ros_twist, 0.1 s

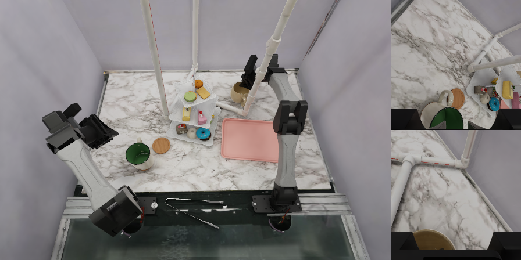R 606 -221 82, 46 69 -55, 88 -45 16, 32. L 210 344 243, 68 -23 -69, 31 -77 56, 32. Camera -167 42 961, 49 -1 -87, -1 -100 0

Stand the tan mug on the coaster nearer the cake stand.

right_twist: {linear: {x: 0.000, y: 0.000, z: 0.000}, angular: {x: -0.05, y: -0.02, z: -0.01}}
right_gripper: {position: 0.000}
left_twist: {linear: {x: 0.000, y: 0.000, z: 0.000}, angular: {x: 0.00, y: 0.00, z: 0.00}}
left_gripper: {position: 0.032}
